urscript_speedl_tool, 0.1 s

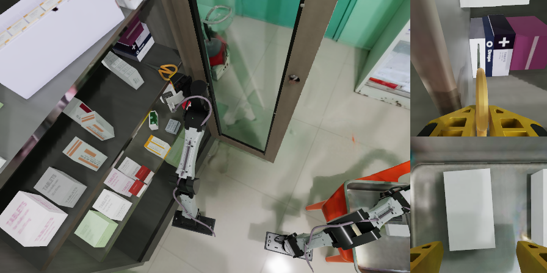R 659 1200 116, 42 91 -5, -7 -2 -100, 61. L -232 783 579, -73 -1 68, 3 -100 1, 8. Camera 1273, -12 92 38, 99 13 0

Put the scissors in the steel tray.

speedl(in_tool([0.000, -0.005, 0.001, 0.02, -0.03, -0.01]), a=5) # right
rq_move(90) # right
speedl(in_tool([0.000, 0.000, 0.000, 0.00, 0.00, 0.00]), a=5) # left
rq_move(255) # left
